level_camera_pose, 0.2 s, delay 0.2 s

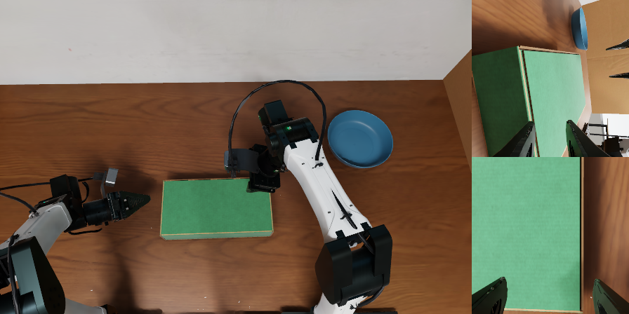R 45 740 270, -38 92 -4, 0 4 100, 59. L -231 787 227, 88 32 36, 39 -91 -12, 22. Camera 896, 1 91 41, 100 -1 0
R511685317462592496500504600059 L442697307588532536539409488022

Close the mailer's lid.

R513681319458591498497501600060 L442697307588532536539409487022
